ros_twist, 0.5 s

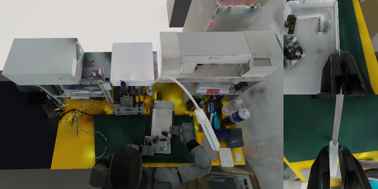R 236 -296 83, -6 -14 -99, 99 -16 -4, 10. L 132 -114 54, -2 -79 -61, -100 2 1, 2. Camera 65 -36 1097, 39 1 -92, 6 -100 1

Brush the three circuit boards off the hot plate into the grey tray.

right_twist: {linear: {x: -0.076, y: 0.013, z: 0.001}, angular: {x: 0.00, y: 0.08, z: -0.01}}
right_gripper: {position: 0.000}
left_twist: {linear: {x: 0.000, y: 0.000, z: 0.000}, angular: {x: 0.00, y: 0.00, z: 0.00}}
left_gripper: {position: 0.000}
